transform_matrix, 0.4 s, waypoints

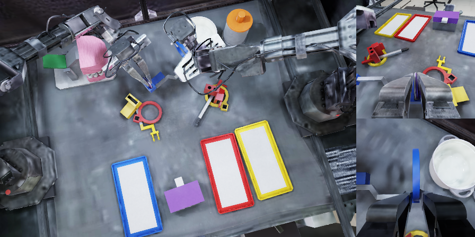R 202 -98 111, 49 15 -86, 45 -89 11, 7. L 157 40 117, -73 -43 -52, -45 89 -10, 2. Camera -159 20 887, 24 -5 -97, -23 -97 -1
right matrix: 0.743 0.452 0.494 0.202 0.441 -0.886 0.146 -0.098 0.504 0.109 -0.857 0.111; gripper: 0.007
left matrix: -0.509 -0.449 -0.734 0.157 -0.161 0.888 -0.431 0.040 0.846 -0.101 -0.524 0.117; gripper: 0.002

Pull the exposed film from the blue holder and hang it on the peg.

right matrix: 0.745 0.448 0.494 0.202 0.440 -0.887 0.141 -0.099 0.501 0.112 -0.858 0.111; gripper: 0.000
left matrix: -0.516 -0.451 -0.729 0.155 -0.158 0.886 -0.436 0.042 0.842 -0.109 -0.528 0.154; gripper: 0.000
